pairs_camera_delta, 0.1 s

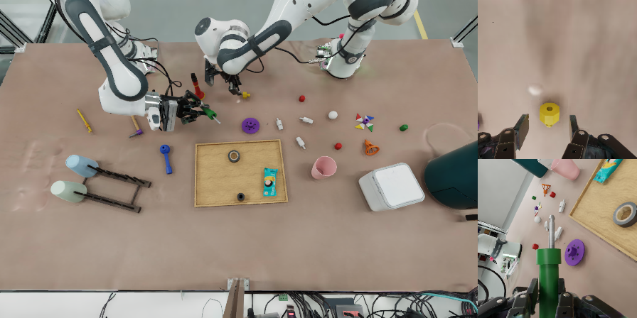R -132 -193 885, 87 -2 49, -30 77 56, 24. L 2 -329 1044, 36 30 88, -2 -94 33, 48. Camera 933, -2 -34 -94

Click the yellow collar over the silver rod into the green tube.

R: position x=-1 y=-1 z=+1 rotation rx=-0.1 ry=-0.3 rz=-0.1 grip=-23 | L: position x=+7 y=+8 z=+18 rotation rx=-0.6 ry=+1.1 rz=+1.6 grip=-1
